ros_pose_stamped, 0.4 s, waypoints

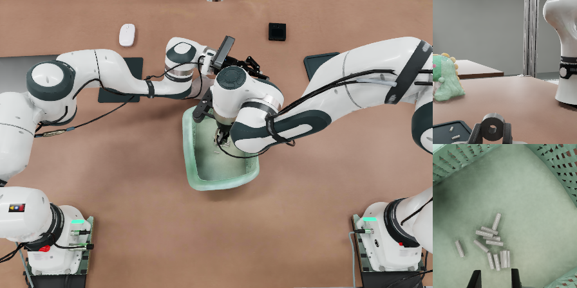R 293 -16 74, -2 1 -100, 87 -49 -2, 29. L 463 -146 147, -42 -91 0, -91 42 0, 21. Camera -94 18 1035, 35 0 -94, -1 -100 -1
right_pose: {position: {x: 0.2927, y: -0.0160, z: 0.0743}, orientation: {x: -0.864, y: -0.504, z: 0.003, w: 0.010}}
right_gripper: {position: 0.0293}
left_pose: {position: {x: 0.4630, y: -0.1456, z: 0.1471}, orientation: {x: 0.383, y: -0.595, z: 0.382, w: 0.595}}
left_gripper: {position: 0.0215}

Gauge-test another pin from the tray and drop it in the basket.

right_pose: {position: {x: 0.3101, y: -0.0876, z: 0.1529}, orientation: {x: -0.884, y: -0.467, z: 0.001, w: 0.001}}
right_gripper: {position: 0.0298}
left_gripper: {position: 0.0000}
